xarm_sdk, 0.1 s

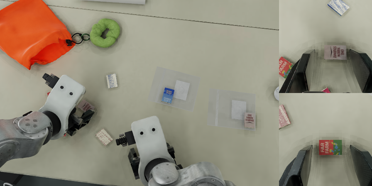R 210 2 19, 51 31 -80, 51 -86 -1, 47. L 270 148 20, 63 -26 -73, -39 -92 -1, 46. Camera 65 -17 689, 36 8 -93, 22 -98 0
right.set_servo_cartesian([210.2, 1.7, 19.5, -179.2, -36.7, 30.3])
right.set_gripper_position(491)
left.set_servo_cartesian([270.1, 148.2, 20.3, -179.1, -43.2, -23.7])
left.set_gripper_position(480)

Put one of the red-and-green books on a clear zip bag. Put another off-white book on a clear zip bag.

right.set_servo_cartesian([208.1, 1.7, 11.9, -179.0, -36.7, 30.2])
right.set_gripper_position(492)
left.set_servo_cartesian([267.6, 145.5, 11.2, -179.2, -42.8, -24.4])
left.set_gripper_position(489)
